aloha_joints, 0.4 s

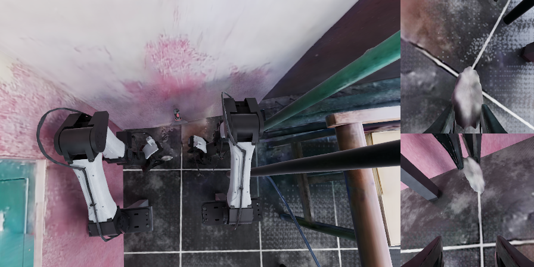R joints -3 155 54 -16 -58 -91, 210 -58 193, -19 86 -48, 91 -4 -42, 45. L joints 1 148 40 12 46 58, 209 75 177, -5 -71 -70, -80 -39 46, 23. Camera 160 -66 1132, 16 -5 -99, -8 -100 3
[0.017, 2.581, 0.695, 0.216, 0.794, 1.014, 0.24, -0.049, 2.697, 0.949, -0.274, -1.009, -1.584, 0.46]

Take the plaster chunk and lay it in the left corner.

[-0.021, 2.722, 0.556, 1.034, 0.371, 0.292, 0.22, -0.054, 2.694, 0.948, -0.284, -0.999, -1.590, 0.46]
